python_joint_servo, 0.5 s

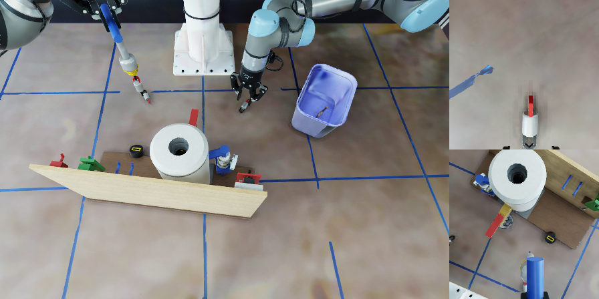R joints 54 -28 122 -153 124 -337, 426 -159 493, 1 1 -100, 39 -92 -1, 17. L joints -17 -111 -110 -100 -95 -228, 295 155 63, 12 -7 -99, 54 84 0, 44. Camera 849 21 817, -42 6 -91, 5 100 4
right.servo_j([0.936, -0.485, 2.134, -2.671, 2.160, -5.877])
right.gripper.move(0.017)
left.servo_j([-0.297, -1.935, -1.923, -1.752, -1.662, -3.977])
left.gripper.move(0.044)

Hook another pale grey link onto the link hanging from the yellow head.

right.gripper.move(0.000)
left.servo_j([-0.270, -1.928, -1.815, -1.865, -1.642, -3.992])
